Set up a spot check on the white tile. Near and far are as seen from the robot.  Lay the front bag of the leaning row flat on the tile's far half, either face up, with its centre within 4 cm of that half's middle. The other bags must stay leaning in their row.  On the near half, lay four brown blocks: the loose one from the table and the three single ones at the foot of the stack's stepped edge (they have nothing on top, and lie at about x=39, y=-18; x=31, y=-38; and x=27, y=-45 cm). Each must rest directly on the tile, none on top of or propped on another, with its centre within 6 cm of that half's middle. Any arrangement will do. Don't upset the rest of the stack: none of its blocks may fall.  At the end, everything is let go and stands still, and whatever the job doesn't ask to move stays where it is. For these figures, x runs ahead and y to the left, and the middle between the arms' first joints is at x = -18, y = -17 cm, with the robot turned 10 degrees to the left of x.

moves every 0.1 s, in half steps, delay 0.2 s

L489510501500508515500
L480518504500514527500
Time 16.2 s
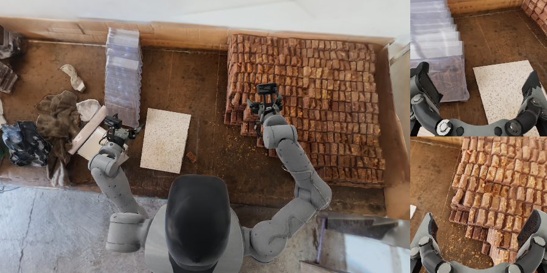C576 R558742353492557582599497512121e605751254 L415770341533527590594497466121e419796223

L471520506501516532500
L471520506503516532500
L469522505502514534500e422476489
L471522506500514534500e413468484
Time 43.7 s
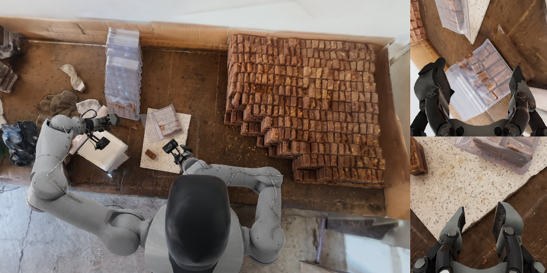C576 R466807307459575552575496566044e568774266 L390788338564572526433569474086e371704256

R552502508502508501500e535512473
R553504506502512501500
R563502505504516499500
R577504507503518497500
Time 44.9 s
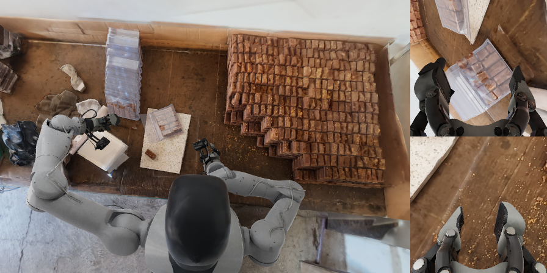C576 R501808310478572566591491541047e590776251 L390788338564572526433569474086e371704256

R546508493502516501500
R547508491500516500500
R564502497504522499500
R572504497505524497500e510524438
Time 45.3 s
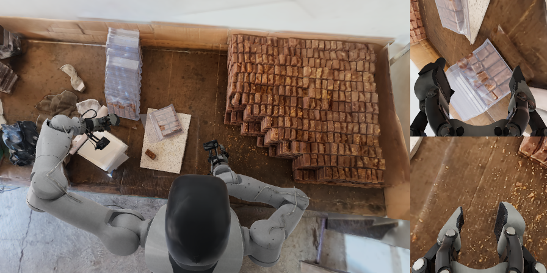C576 R513809310487570571595489528047e594778243 L390788338564572526433569474086e371704256

R570510490502526499500e501534429
R571512486502526499500
R567512487502524499500
R569510492504524499500e496522432
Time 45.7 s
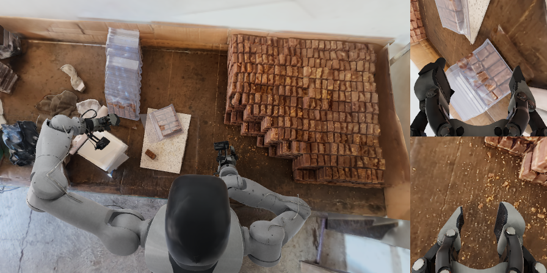C576 R526809309501567575599487511047e596782232 L390788338564572526433569474086e371704256

R573510493504526499500e489524426
R570514490502526499500
R566520495502522501500
R565522501502520499500e489512446
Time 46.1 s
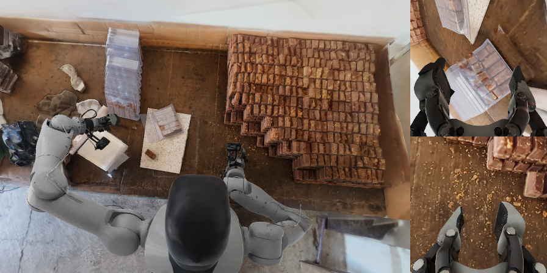C576 R541810308515564576599486493047e596785220 L390788338564572526433569474086e371704256

R563524500501520498500e486512452
R538518499500512500500
R529516502500508500500
R527518506500506500500e477516472
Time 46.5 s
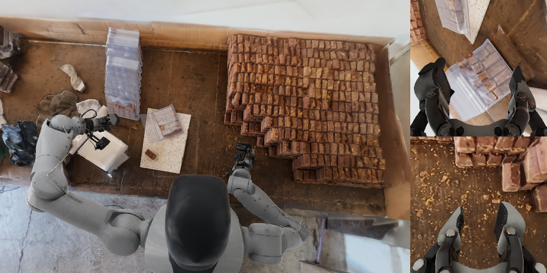C576 R552813308525562574597485480047e594787211 L390788338564572526433569474086e371704256

R527518506498506499500e467520465
R520518502497508503500
R516514503
R513510504e470516476
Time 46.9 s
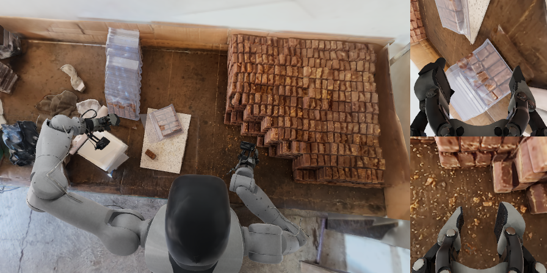C576 R557816310528562573596485476047e591789206 L390788338564572526433569474086e371704256

R514510502501504498500e459520471
R513512500499506502500
R512512502
R510506503e462516480
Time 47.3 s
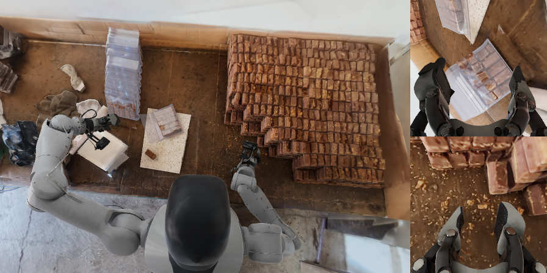C576 R560818310530562573595485474047e586792202 L390788338564572526433569474086e371704256

R506504502e462516480
R499506496
R501502498
hold
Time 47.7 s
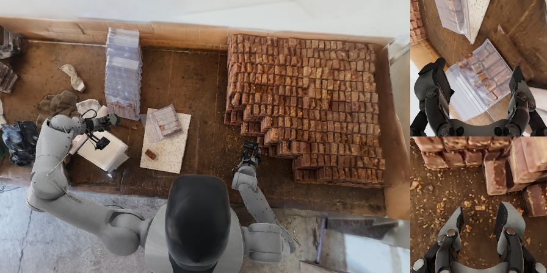C576 R561819311530562572595485473047e582794200 L390788338564572526433569474086e371704256

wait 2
R505500516
R509500532
R510494536e466518521
R505490531e460520515
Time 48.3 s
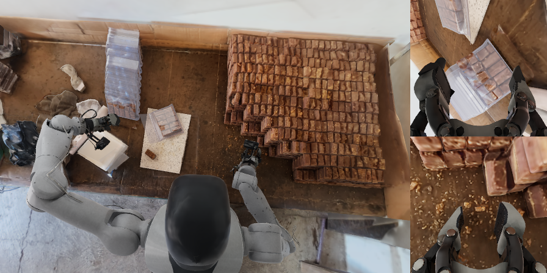C576 R562819312530563572595485473047e581794200 L390788338564572526433569474086e371704256

R500490519
R500488515
R493490508
R486494506e474510504
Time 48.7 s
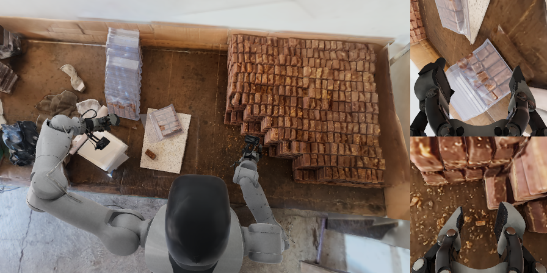C576 R563818317530563572595486473047e576797203 L390788338564572526433569474086e371704256

R481494507e468512503
R479496506
R481496507
R481496509
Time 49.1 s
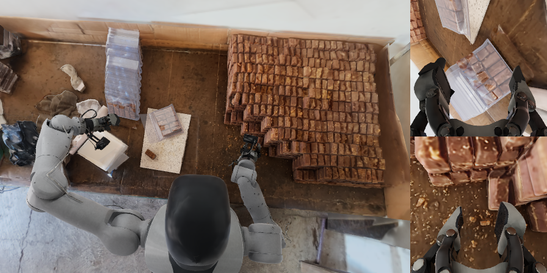C576 R560818318530563571595485473049e572798204 L390788338564572526433569474086e371704256

R483496509
R484496510e469508507
R483500501e466508496
R482502490
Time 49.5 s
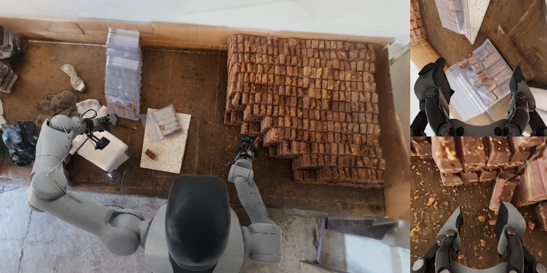C576 R556818319530563572595485474049e569799205 L390788338564572526433569474086e371704256

R492506477501512502500
R500506473501520504500
R499506483499512504500
R504502493501514504500e441506488
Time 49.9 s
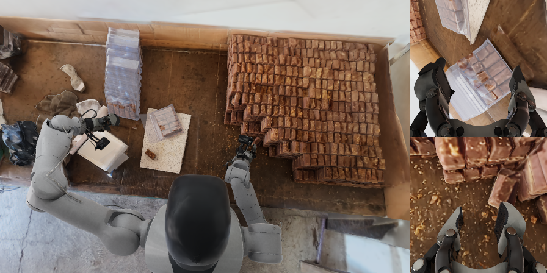C576 R555818316534562571593486467049e564800203 L390788338564572526433569474086e371704256

R514500494501522504500e423506491
R511506493500524508500
R510504495500520506500
R513500498501518504500e435498501
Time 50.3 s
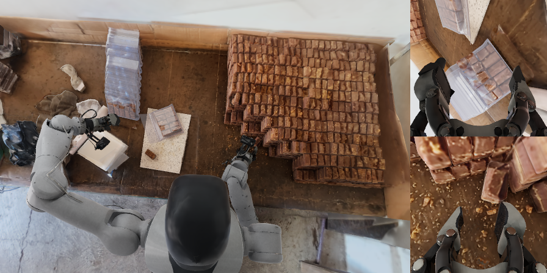C576 R557818314541562566589488456049e553801202 L390788338564572526433569474086e371704256

R513500498501520504500e420494501
R506506494500518506500
R501504496499508504500
Re484498499
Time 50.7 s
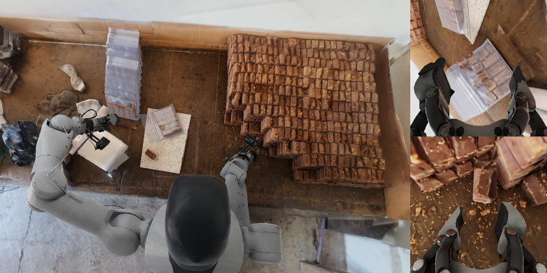C576 R560818314548563561583491444049e543801202 L390788338564572526433569474086e371704256

Re488498498
hold
hold
hold
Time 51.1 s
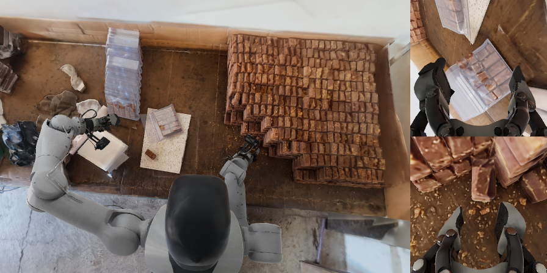C576 R560818314549564559581491443049e540800202 L390788338564572526433569474086e371704256

R511502512500496500500
R522504523500492500500
R530500532
R528500532e498502527
R518500529e491500522
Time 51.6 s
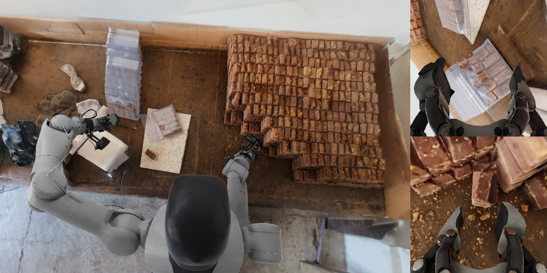C576 R562819316546565561583492445049e541801204 L390788338564572526433569474086e371704256

R513502521
R507500512502500501460
R503498505502500501460
R499500502500500500463
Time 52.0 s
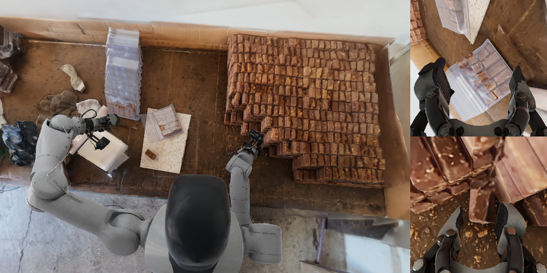C576 R566819321547564561583491445043e541801208 L390788338564572526433569474086e371704256

R499500502500500500463
R499500502500500500463
R493494483
R488490469
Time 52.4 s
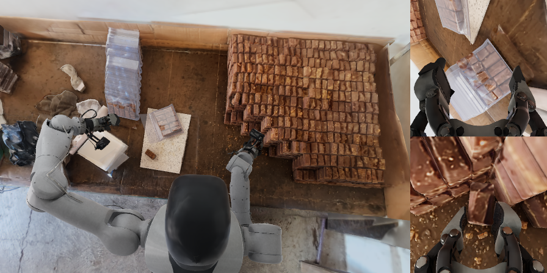C576 R566819321547564561583492445037e541801208 L390788338564572526433569474086e371704256

R487490473
R491466481
R493438483
R494450494
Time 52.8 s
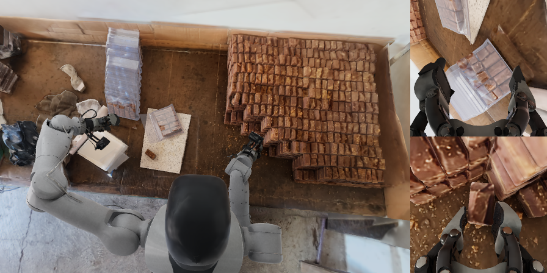C576 R565817317547564561583491445037e541801205 L390788338564572526433569474086e371704256

R496478501e482498503
Re484498497
hold
hold
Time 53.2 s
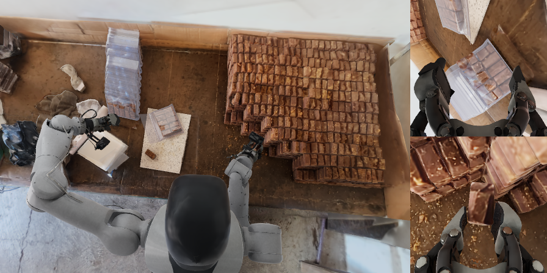C576 R564810315547564561583491446037e539800205 L390788338564572526433569474086e371704256

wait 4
R469498505500486500490
R439496508500472500490
R446498506500476500490
R448498505500476500490
